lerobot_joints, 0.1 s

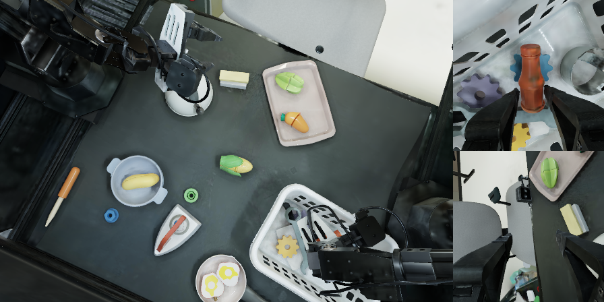R joints -2 -26 50 64 39 -24, -119 -143 204, -55 60 -58, 68 -7 -73, 47. L joints 31 8 34 1 63 157, 143 236 39, -12 23 -96, 61 79 11, 28. Camera 151 0 756, -17 -7 -98, -40 92 1
{"right_j1.pos": -2.3, "right_j2.pos": -25.7, "right_j3.pos": 50.2, "right_j4.pos": 64.1, "right_j5.pos": 38.8, "right_j6.pos": -23.9, "right_grip.pos": 77, "left_j1.pos": 31.0, "left_j2.pos": 8.4, "left_j3.pos": 33.6, "left_j4.pos": 0.8, "left_j5.pos": 63.3, "left_j6.pos": 156.7, "left_grip.pos": 45}

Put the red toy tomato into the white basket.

{"right_j1.pos": -2.3, "right_j2.pos": -25.7, "right_j3.pos": 50.2, "right_j4.pos": 64.1, "right_j5.pos": 38.8, "right_j6.pos": -23.9, "right_grip.pos": 78, "left_j1.pos": 31.6, "left_j2.pos": 9.5, "left_j3.pos": 34.6, "left_j4.pos": 0.9, "left_j5.pos": 63.6, "left_j6.pos": 157.0, "left_grip.pos": 70}
